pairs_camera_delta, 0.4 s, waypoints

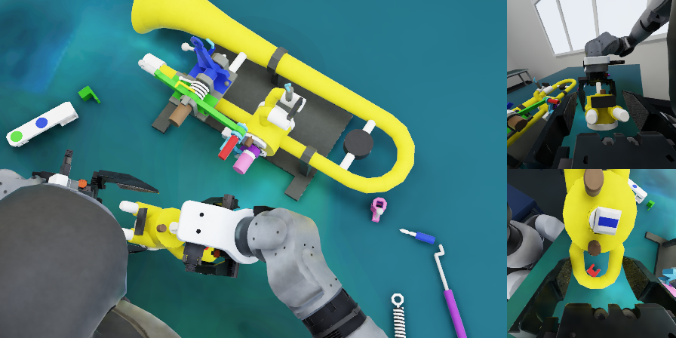R -79 90 875, -69 6 73, 17 -96 24, 67. L -135 62 801, 99 17 -4, -17 96 -22, 67. Camera 949, 0 -36 -93

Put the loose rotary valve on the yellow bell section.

R: position x=+0 y=+0 z=+0 rotation rx=-0.1 ry=+0.0 rz=+0.0 grip=-19 | L: position x=+0 y=+13 z=+33 rotation rx=+0.1 ry=+0.0 rz=-0.5 grip=-1
